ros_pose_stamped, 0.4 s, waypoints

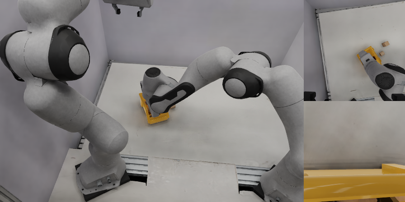R 376 235 47, 12 9 -99, 89 43 15, 40. L 425 319 562, 0 -1 -100, -15 -99 1, 78. Camera -434 123 993, 67 8 -74, 11 -99 0
right_pose: {position: {x: 0.3758, y: 0.2346, z: 0.0468}, orientation: {x: 0.528, y: 0.846, z: 0.068, w: 0.028}}
right_gripper: {position: 0.0401}
left_pose: {position: {x: 0.4254, y: 0.3187, z: 0.5616}, orientation: {x: 0.997, y: -0.075, z: -0.001, w: 0.003}}
left_gripper: {position: 0.0776}

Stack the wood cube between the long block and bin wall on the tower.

right_pose: {position: {x: 0.3681, y: 0.2294, z: 0.0561}, orientation: {x: 0.533, y: 0.843, z: 0.077, w: 0.009}}
right_gripper: {position: 0.0427}
left_pose: {position: {x: 0.4254, y: 0.3186, z: 0.5616}, orientation: {x: 0.997, y: -0.075, z: -0.001, w: 0.003}}
